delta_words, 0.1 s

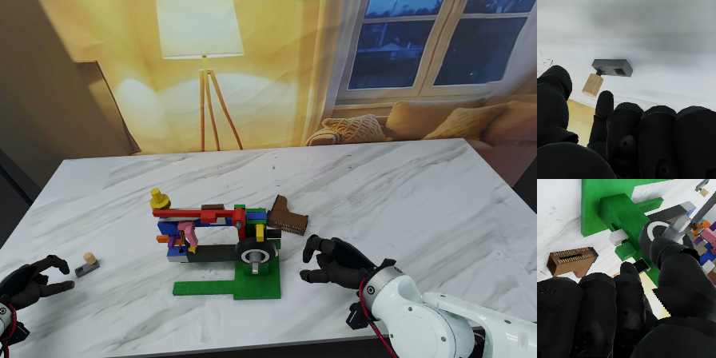R 65 522 291, -94 33 13, -20 -17 -97, 25, tips 15 -127 202, 26 -146 198, -1 -111 118, 8 -116 107, 22 -114 97. L -491 644 327, 66 60 45, -64 15 75, 36, tips -18 133 200, -7 167 193, -10 125 107, -2 127 93, 8 125 80. Camera 704, -1 70 72, 100 2 0

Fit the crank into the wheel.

R right 0 open 2t500500500i500500500 L left 17 down 9 away 13 tipaway 1 cw 1 tipleft 5 open 3t500500500i500500500l500500500
